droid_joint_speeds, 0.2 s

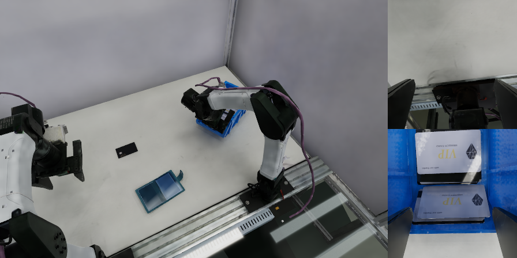R joints 22 101 68 -50 43 83, 344 -263 73, 34 -59 -73, -89 -46 -4, 88. L joints -2 85 86 -83 2 9, 247 303 200, 16 -4 -99, -17 -99 1, 87. Camera -178 82 815, 56 -26 -79, -43 -90 0

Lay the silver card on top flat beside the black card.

[0.00, 0.04, 0.03, -0.05, 0.00, 0.00, 0.00, 0.00, 0.00, 0.00, 0.00, 0.00, 0.00, 0.00]
